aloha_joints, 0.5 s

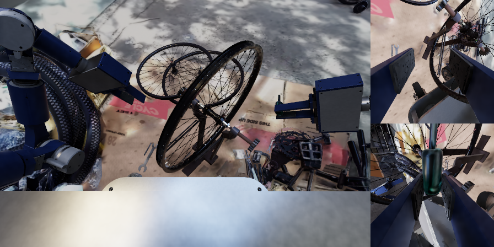R joints -86 52 120 -116 100 104 49, 436 -286 488, 26 80 -54, -29 -47 -84, 22. L joints -126 -97 109 -115 -41 123 -38, 492 160 481, 11 -54 -84, -27 -83 49, 47. Torso joints 16. Base. Camera 120 2 918, 54 0 -84, 0 -100 0
[-2.197, -1.690, 1.910, -1.999, -0.721, 2.147, -0.667, 0.55, -1.502, 0.910, 2.090, -2.023, 1.752, 1.809, 0.856, 0.26, 0.016, 0.000, 0.000, 0.000]

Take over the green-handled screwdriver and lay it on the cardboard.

[-2.293, -1.836, 1.678, -1.999, -0.903, 2.147, -0.843, 0.55, -1.246, 0.972, 2.030, -2.103, 1.889, 1.783, 1.112, 0.00, 0.016, 0.000, 0.000, 0.000]
